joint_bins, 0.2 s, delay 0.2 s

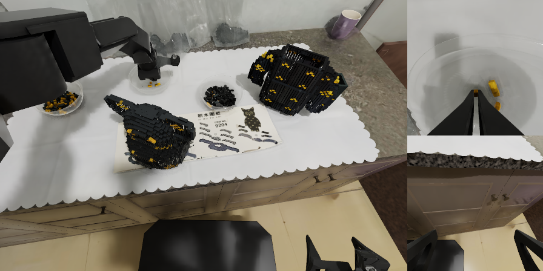R joints 60 7 -8 -119 -2 -3 2, 219 -285 -1, 85 -12 -52, -3 -98 17, 99. L joints 71 -18 -93 33 34 -46 -35, 741 217 21, 28 3 -96, -95 -16 -28, 5. Torso joints 95. Base. Camera 218 26 502, 50 0 -87, 2 -100 1

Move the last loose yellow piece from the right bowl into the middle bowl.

128 128 128 128 128 128 128 252 128 128 128 130 128 128 122 47 128 128 128 128
